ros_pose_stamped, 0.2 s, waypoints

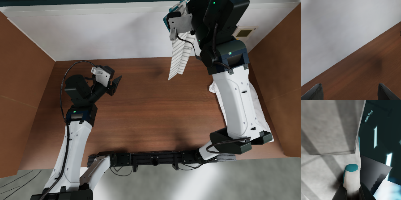R 502 -133 557, 100 4 -5, 3 37 93, 11. L 383 180 329, 82 -50 -26, -55 -81 -19, 50. Camera 62 26 804, 37 -1 -93, -4 -100 -1
right_pose: {position: {x: 0.5024, y: -0.1335, z: 0.5569}, orientation: {x: 0.395, y: 0.608, z: 0.396, w: 0.564}}
right_gripper: {position: 0.0114}
left_pose: {position: {x: 0.3831, y: 0.1799, z: 0.3295}, orientation: {x: 0.740, y: -0.288, z: 0.598, w: 0.107}}
left_gripper: {position: 0.0503}

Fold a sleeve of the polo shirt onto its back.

right_pose: {position: {x: 0.5046, y: -0.1394, z: 0.5647}, orientation: {x: 0.399, y: 0.596, z: 0.394, w: 0.575}}
right_gripper: {position: 0.0004}
left_pose: {position: {x: 0.3831, y: 0.1768, z: 0.3191}, orientation: {x: 0.745, y: -0.288, z: 0.592, w: 0.110}}
left_gripper: {position: 0.0500}
